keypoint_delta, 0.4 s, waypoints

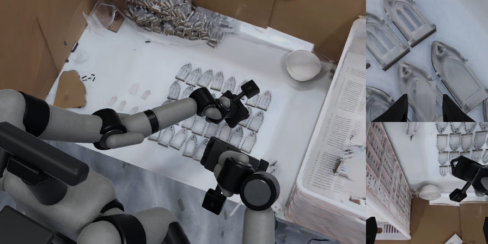R 124 939 458, 29 83 49, -87 1 49, 89. L 190 1233 769, 58 75 31, 47 0 -88, 28. Camera 1270, 0 86 51, 100 0 0

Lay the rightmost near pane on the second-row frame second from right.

R500500500496500502504500498 L492467495506499491497498509
